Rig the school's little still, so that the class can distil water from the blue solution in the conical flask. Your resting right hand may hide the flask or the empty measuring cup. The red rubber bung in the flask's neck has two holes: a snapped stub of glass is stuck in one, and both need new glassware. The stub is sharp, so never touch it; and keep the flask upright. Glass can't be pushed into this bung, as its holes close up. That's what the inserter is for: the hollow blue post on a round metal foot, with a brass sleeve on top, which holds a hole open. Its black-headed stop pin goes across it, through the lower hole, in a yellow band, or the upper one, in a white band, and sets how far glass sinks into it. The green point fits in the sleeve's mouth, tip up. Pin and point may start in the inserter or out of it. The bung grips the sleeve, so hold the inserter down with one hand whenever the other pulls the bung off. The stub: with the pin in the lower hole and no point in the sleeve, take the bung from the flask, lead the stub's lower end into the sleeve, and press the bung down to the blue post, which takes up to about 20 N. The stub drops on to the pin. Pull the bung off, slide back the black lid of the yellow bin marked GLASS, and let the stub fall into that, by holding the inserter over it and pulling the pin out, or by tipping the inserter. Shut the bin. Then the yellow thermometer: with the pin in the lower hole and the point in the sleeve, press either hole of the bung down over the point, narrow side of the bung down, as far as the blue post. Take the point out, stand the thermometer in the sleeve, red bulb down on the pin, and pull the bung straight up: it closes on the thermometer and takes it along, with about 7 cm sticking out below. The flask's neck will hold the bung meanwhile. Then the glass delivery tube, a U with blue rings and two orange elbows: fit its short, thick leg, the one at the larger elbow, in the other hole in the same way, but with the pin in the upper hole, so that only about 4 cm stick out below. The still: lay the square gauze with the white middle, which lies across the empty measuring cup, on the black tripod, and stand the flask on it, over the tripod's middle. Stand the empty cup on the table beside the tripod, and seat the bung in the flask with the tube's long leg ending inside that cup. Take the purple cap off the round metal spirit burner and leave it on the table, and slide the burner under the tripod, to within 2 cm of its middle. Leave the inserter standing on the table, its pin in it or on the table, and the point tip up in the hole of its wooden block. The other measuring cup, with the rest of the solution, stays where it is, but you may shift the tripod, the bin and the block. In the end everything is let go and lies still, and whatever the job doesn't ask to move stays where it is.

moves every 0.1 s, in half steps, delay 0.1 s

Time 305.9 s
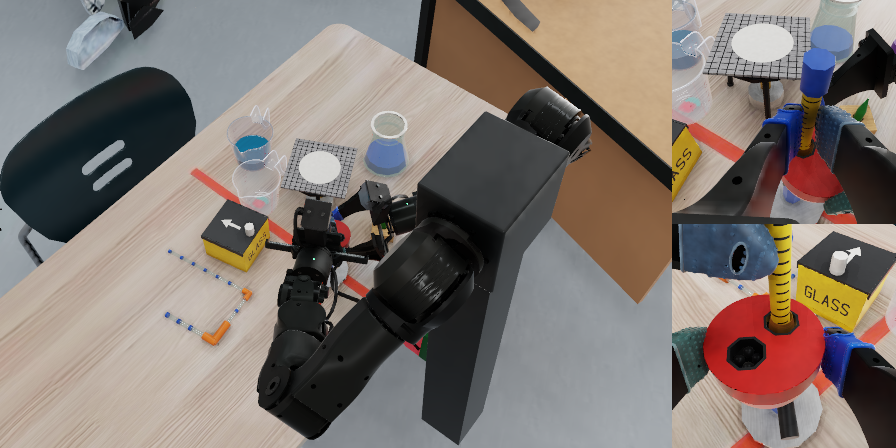C556 R498771428407534484483499599061e592725447 L497758430517537591598499482009e489718333

R515526503498502488490
R515526503500502487490
R517526502501502489490
R515526503500502490490 L498500501500500500534
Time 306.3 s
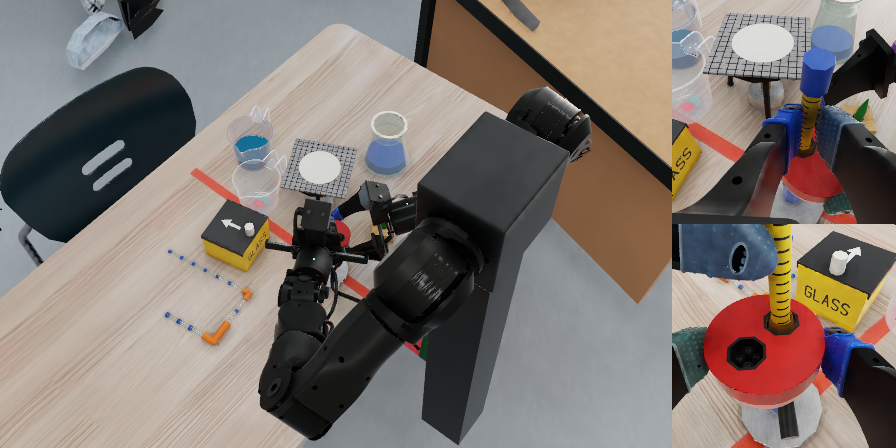C556 R498771428407534485483499599061e592725447 L497758430517537591598499482009e490718333

R517526502498500488490 L500500500500500500534
R517526502498500488490 L500496503503500500524
R517526502500500490490 L501492504504500499506
R517526502500500490490 L496492480
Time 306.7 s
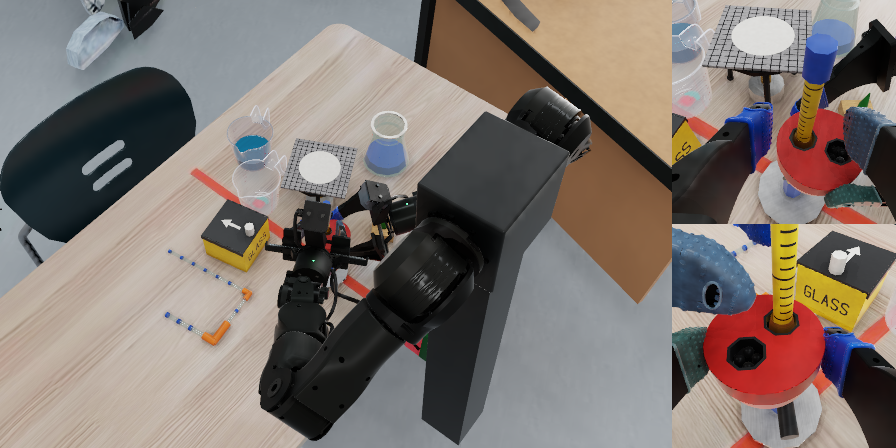C556 R498771428407534485483499599061e592725447 L496760430517539591598499482041e490718332

R517526502501500489490 L492492455
R517526502500502487490 L491508435504498502500
R516526500500502487490 L497520430505496503500
R517526502498500488490 L501520450503496500500
